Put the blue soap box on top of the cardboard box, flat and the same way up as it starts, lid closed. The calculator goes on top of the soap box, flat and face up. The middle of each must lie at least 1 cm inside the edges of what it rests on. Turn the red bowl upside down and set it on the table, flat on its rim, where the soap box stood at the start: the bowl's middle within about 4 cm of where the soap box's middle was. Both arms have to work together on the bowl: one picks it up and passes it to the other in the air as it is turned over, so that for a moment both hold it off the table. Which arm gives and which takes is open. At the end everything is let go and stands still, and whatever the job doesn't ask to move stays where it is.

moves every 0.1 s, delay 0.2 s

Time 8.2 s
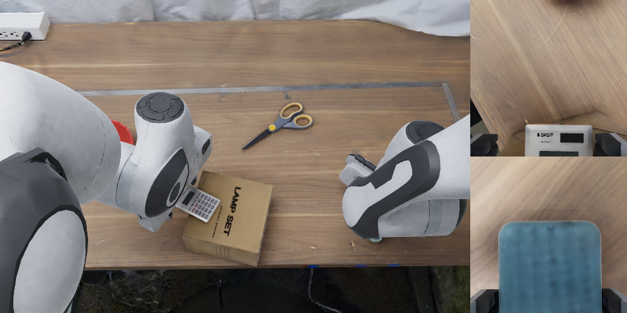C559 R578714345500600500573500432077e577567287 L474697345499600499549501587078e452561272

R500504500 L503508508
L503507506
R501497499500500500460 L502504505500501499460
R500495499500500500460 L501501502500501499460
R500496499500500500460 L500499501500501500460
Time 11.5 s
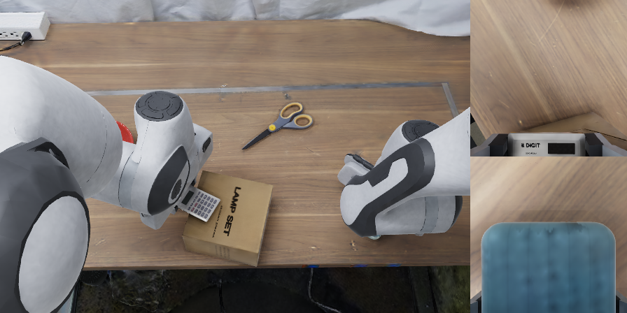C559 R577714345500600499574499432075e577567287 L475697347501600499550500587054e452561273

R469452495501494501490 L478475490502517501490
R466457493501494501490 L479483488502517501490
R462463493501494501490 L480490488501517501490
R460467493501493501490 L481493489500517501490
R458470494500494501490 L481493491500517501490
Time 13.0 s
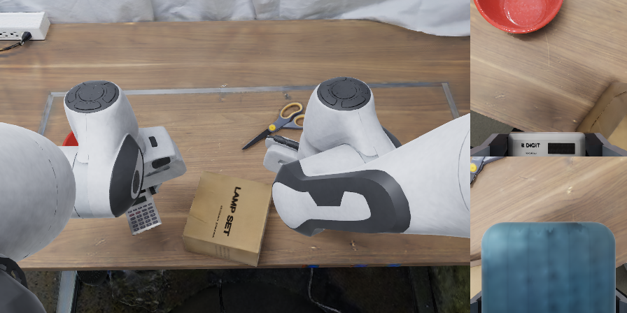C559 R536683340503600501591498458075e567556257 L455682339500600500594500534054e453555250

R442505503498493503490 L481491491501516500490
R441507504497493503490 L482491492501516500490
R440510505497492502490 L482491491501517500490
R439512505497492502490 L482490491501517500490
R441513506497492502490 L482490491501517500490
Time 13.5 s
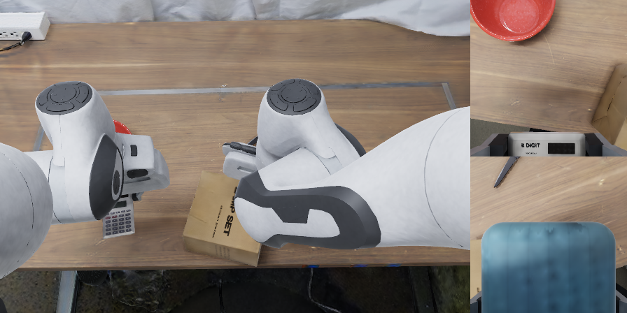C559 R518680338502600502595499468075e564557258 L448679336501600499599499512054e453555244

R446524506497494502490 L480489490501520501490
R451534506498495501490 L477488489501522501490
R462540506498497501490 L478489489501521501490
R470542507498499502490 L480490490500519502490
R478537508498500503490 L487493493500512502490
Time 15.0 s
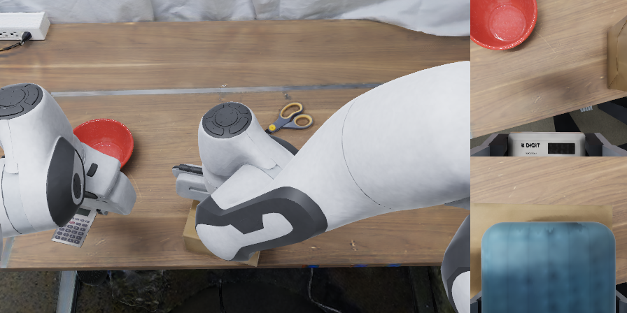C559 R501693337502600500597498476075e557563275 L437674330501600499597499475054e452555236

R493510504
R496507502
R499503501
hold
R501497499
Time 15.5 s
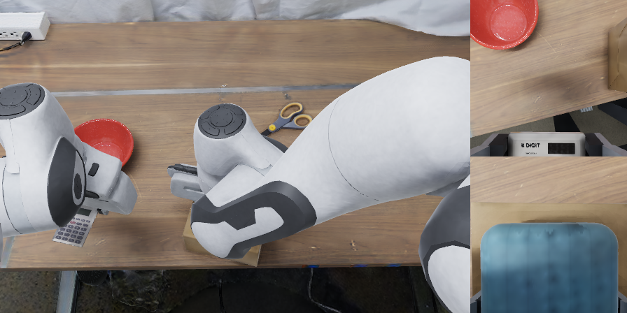C559 R497696339500600499597500476077e556565279 L437674330500600499597500476054e452555235

R501497498
R501498498
R501499498
R501500498501496500500
R501501498501492500500
R502501498500489500500
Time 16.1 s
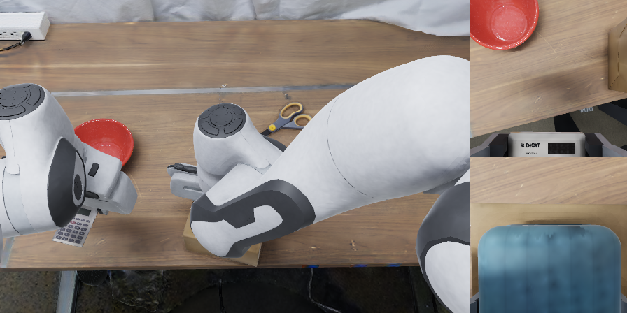C559 R497696339500600500597500476077e556565279 L437674331500600500597500476054e452555235

R502502498500488500500
R503502498499495500500
R503502498499502500500
R503502498499506500500
R503501498499509500500
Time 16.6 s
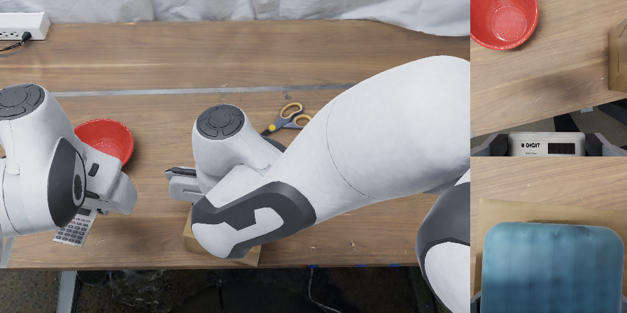C559 R497696339500600500599500484077e556565279 L437674331500600500597500476054e452555235

R502497498499507500500
R502492498499505500500
R502485498
R502478497
R503478496
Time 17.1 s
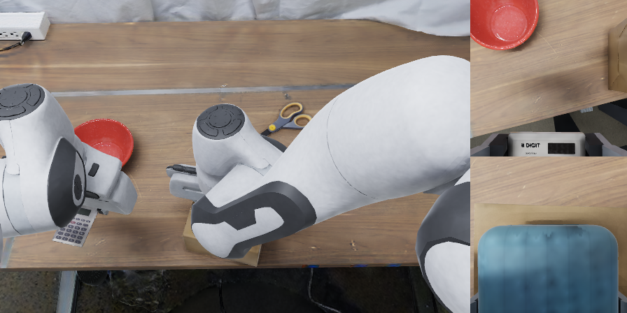C559 R497696340500600501598500478077e556565279 L437674331500600500597500476054e452555235

R503476495
R503477493
R504479493
R504481493
R505485493
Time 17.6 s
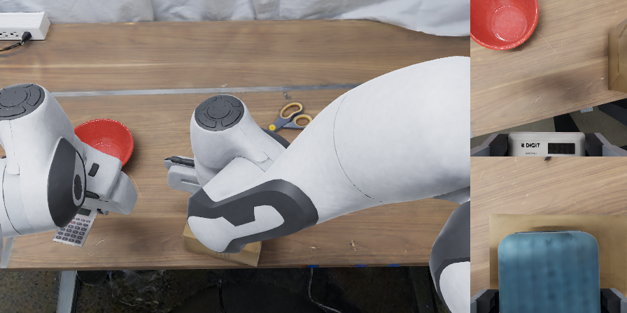C559 R496690341500600502597500476077e557563275 L437674331500600500597500476054e452555235

R505486493
R505486493
R505485493497499500500
R505487493
R505489493
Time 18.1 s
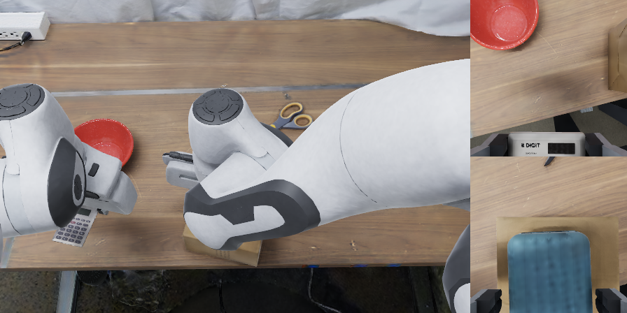C559 R496687341500600502597500475077e557562273 L437674331500600500597500476054e452555235

R505491493497499500500
R505493493497499500500
R505494495
R504496496
R504498497
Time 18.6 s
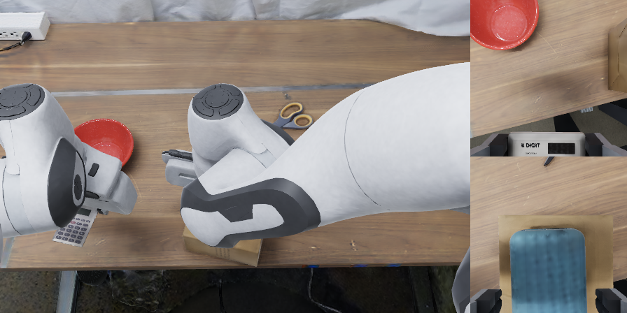C559 R497685339500600500597500476077e558561271 L437674331500600500597500476054e452555235

R503501498
R502502498
R501502499
hold
hold
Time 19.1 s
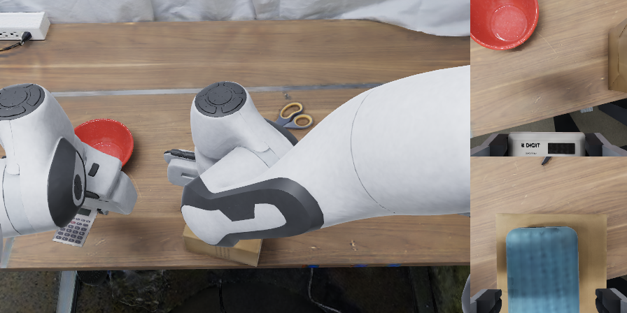C559 R498684339501600499597499476077e558561270 L437674331500600500597500476054e452555235

hold
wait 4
R501488501501499501500
R503477501500498501500
R515469501500491500500
R528464501500485499500
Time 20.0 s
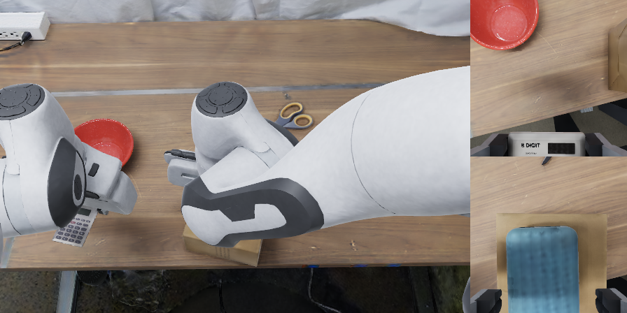C559 R498683339499600500597501476077e559560268 L437674331500600500597500476054e452555235

R529470499500486498500
R536475498500484498494
R540479497500481498494
R531487497499486499500
R534486498499485499500 L511500503
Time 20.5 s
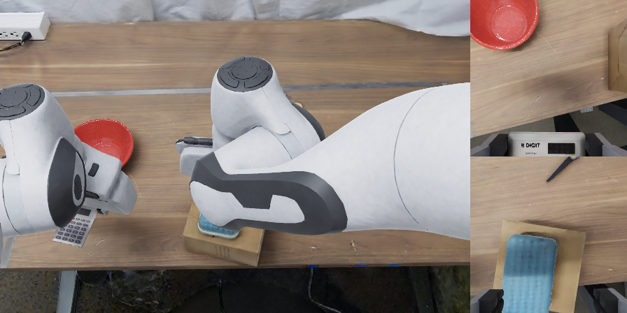C559 R507672341499600501600501497065e563557259 L437674331500600500597500476054e452555235

R537484498499482499500 L522500506
R528487498499485499500 L521500506
R529486498499486499493 L531501510
R528486497499486499493 L539501513
R529486497498485499500 L545501515500498498490
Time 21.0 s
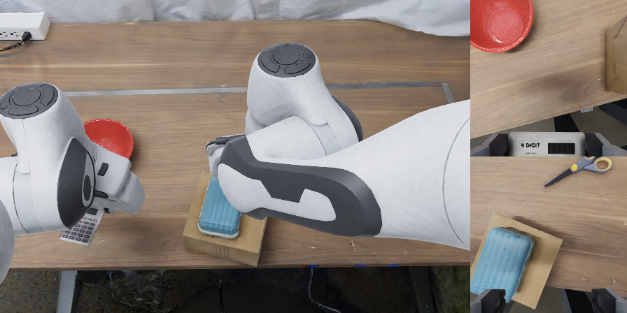C559 R518668342499600501599501515067e566555252 L441674331499600500597501475054e452555236

R531485498498485499500 L551502517500497497490
R533484498499484499500 L554504519499497497490
R532484498499484499500 L552505519499497496490
R532484497499484499493 L553506520498497496490
R532483497499484499493 L554507520498497496490
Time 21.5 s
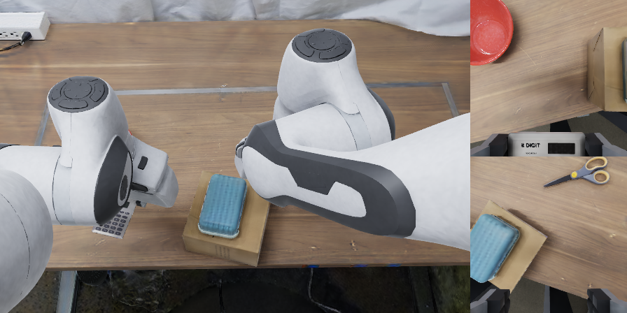C559 R529662343499600501593500537063e569555245 L457673335496600502597504476054e454555238

R531484497499484499500 L553507520498497496490
R532484498499484499500 L554507519498497495490
R533484498499483499500 L554506519498498496490
R533485498499484498500 L553506518497498496490
R535484499499483498493 L554507519497497496490
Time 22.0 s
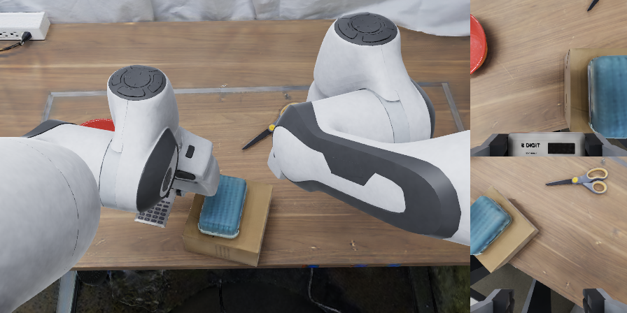C559 R540657343498600501583501556056e572555239 L473674340497600502597503477054e455555245

R536484499499483497493 L554508519497497497490
R535485499499484497500 L550509518497498497490
R539483499499481497500 L545518516497499498490
R543480500499479497500 L541526515497499499490
R534484500499484496500 L529524512
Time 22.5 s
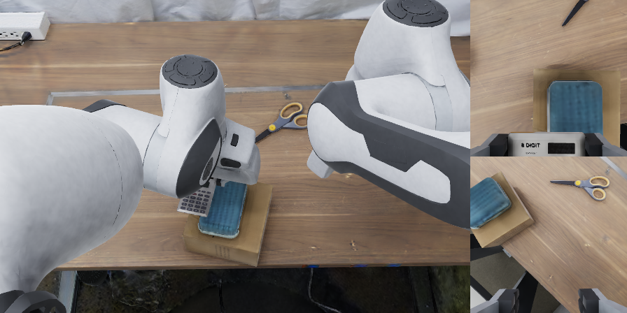C559 R551651344497600501569502573049e575555235 L490675345499600502598501478054e457556254

R537482501499483496493 L522525510
R537481502499482496493 L515523509
R531484503499485496500 L511518508
R530484503499487496500 L509515507
R529486503499487496500 L508514506
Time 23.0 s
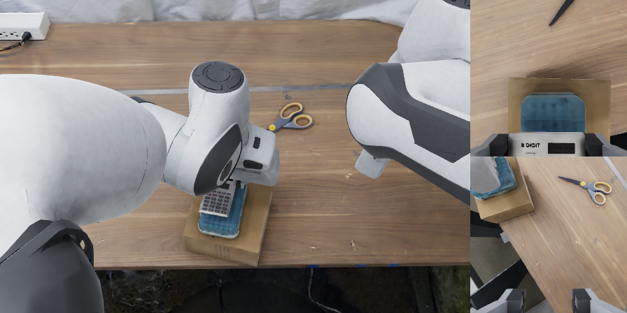C559 R563646344497600501550501586041e577556231 L497682347500600500598500478054e458558263

R522489502498490496500 L507513505
R516492501498494496500 L507512505
R511494501498498496500 L506510505
R508496501498499496500 L506508505
R508496501498499496500 L506506505
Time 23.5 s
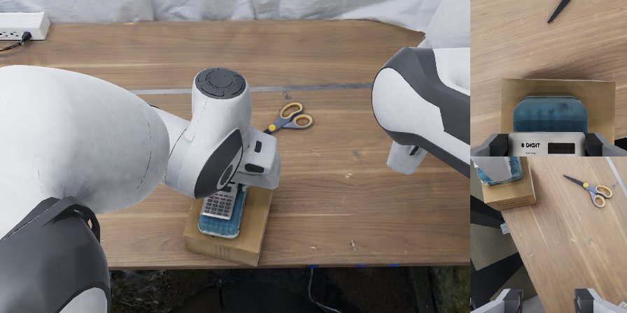C559 R568643345497600501541500591041e578556230 L497685347500600500598500478054e458559266

R508496501498499496500 L505505505
R507497501499500497500 L505505505
R504498502 L504504504
L502503502500500500514
L501501501500500500505
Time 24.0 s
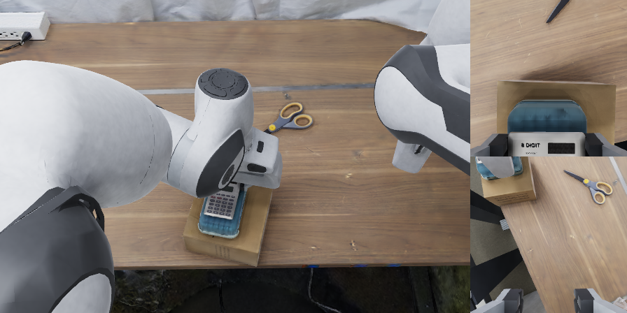C559 R570642345500600500540500592041e578556230 L498687348500600500598500479054e458560268

R498501501 L500500499500500500505
R498502501
R498502501
R498502501
R499502501 L499499499500500500510
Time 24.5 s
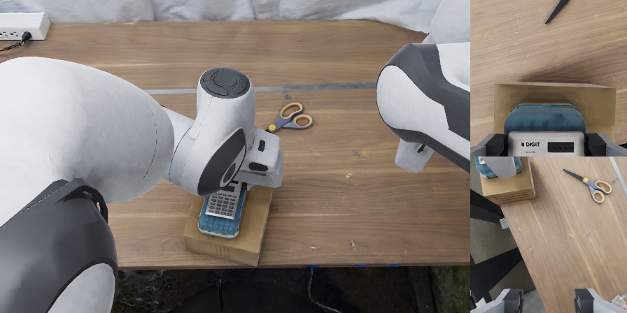C559 R570642345500600500540500592041e579556230 L499687348500600500598500479059e458560269

R499502501 L499499499500500500510
R500501501 L499499499500500500506
hold
hold
hold
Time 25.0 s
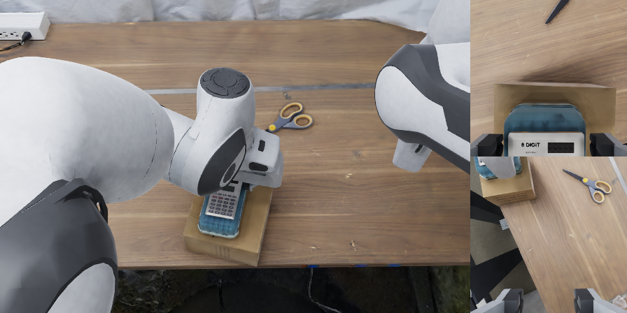C559 R570642345500600500541500591041e579556230 L499687348500600500598500479069e458560269

L499496499
L499492499
L499487499
L499484499
L499481499
L499480498
L499483497
L500484496
L501484495
L501485495
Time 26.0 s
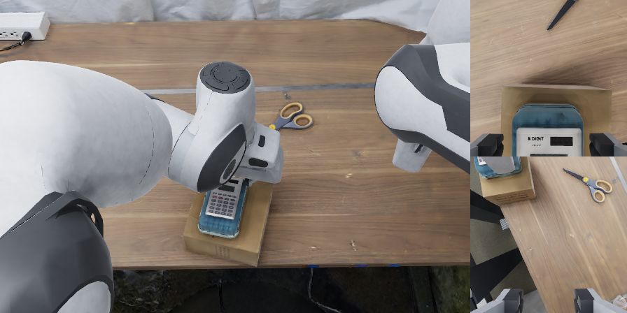C559 R570642345500600500541500591041e579556230 L498683349499600502598501479069e458559266

L501487495
L502489495
L502491495
L502492495
L501493496
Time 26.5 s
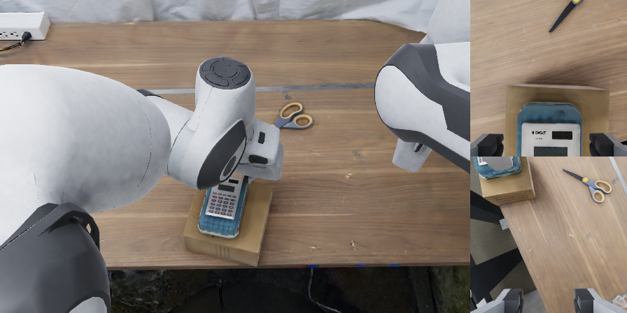C559 R570642345500600500541500591041e579556230 L498681349499600501598501480069e458558264

L500494498
L500497499
hold
hold
L499502500
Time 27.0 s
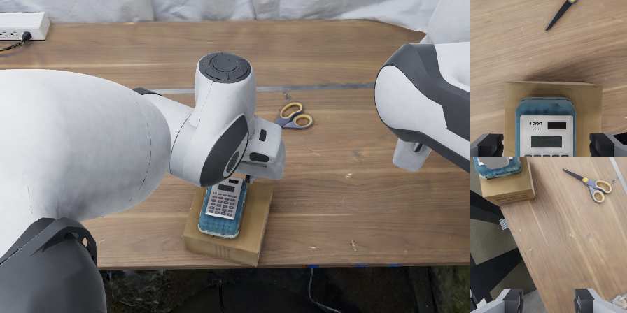C559 R570642345500600500541500591041e579556230 L499679348500600500598500479069e458558263

L499502500
L499502500
L499502500
L499502500
L499502500
L499502500
L499502500
L500502500
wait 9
L490500506500500498500
